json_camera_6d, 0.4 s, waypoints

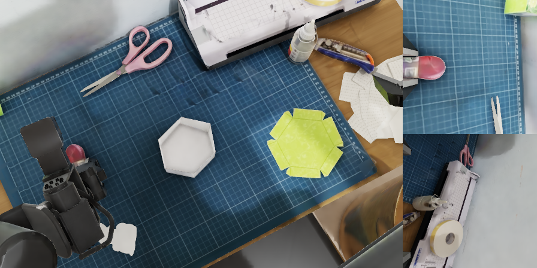R 270 -120 654, -58 -42 70, 69 -70 16, 107. L -214 65 820, -18 -21 96, 92 -39 9, 29. Camera 836, 0 -22 -98
{"right": {"position": [0.270, -0.120, 0.654], "rotation": [-0.424, -0.574, -0.700, 0.694, -0.703, 0.157], "gripper": 0.107}, "left": {"position": [-0.214, 0.065, 0.820], "rotation": [-0.351, -0.899, -0.262, 0.918, -0.386, 0.093], "gripper": 0.029}}

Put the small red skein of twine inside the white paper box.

{"right": {"position": [0.270, -0.120, 0.654], "rotation": [-0.424, -0.574, -0.700, 0.694, -0.703, 0.157], "gripper": 0.107}, "left": {"position": [-0.213, 0.063, 0.807], "rotation": [-0.350, -0.900, -0.259, 0.919, -0.384, 0.093], "gripper": 0.022}}
